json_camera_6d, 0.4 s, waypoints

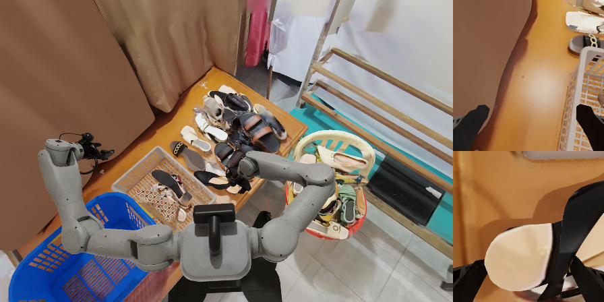R 38 191 1363, -29 54 79, -66 -71 24, 71. L -561 -13 1200, 27 -10 96, 89 39 -21, 82. Camera 1349, -2 -46 -89
{"right": {"position": [0.038, 0.191, 1.363], "rotation": [-0.694, 0.452, -0.560, -0.659, -0.712, 0.243], "gripper": 0.071}, "left": {"position": [-0.561, -0.013, 1.200], "rotation": [0.358, -0.914, -0.192, 0.894, 0.394, -0.212], "gripper": 0.082}}

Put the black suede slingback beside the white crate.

{"right": {"position": [0.039, 0.195, 1.365], "rotation": [-0.695, 0.452, -0.560, -0.661, -0.709, 0.248], "gripper": 0.031}, "left": {"position": [-0.561, -0.013, 1.200], "rotation": [0.358, -0.914, -0.192, 0.894, 0.394, -0.212], "gripper": 0.082}}
